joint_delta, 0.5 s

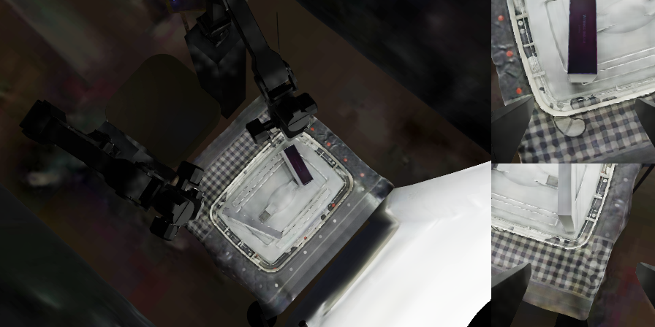R joints 9 82 76 -59 -4 -7, 328 -189 198, 40 13 -90, 29 -96 -1, 86. L joints -18 97 76 -45 1 2, 379 123 133, 39 -15 -91, -34 -94 0, 85. Camera 447 -122 1249, -8 10 -99, 76 66 0

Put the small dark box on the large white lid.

R500500500500500500499 L501451488464502502501
